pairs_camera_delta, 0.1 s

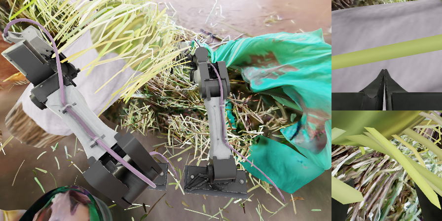R -11 -263 892, -97 -22 5, 22 -97 11, 86. L -316 -149 589, -27 -60 75, 85 -51 -10, 0. Camera 842, -4 -45 -89

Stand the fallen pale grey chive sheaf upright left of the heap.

R: position x=-22 y=-5 z=-1 rotation rx=-0.2 ry=-1.6 rz=-2.3 grip=-1 | L: position x=+3 y=+5 z=-1 rotation rx=+0.1 ry=+0.2 rz=+0.0
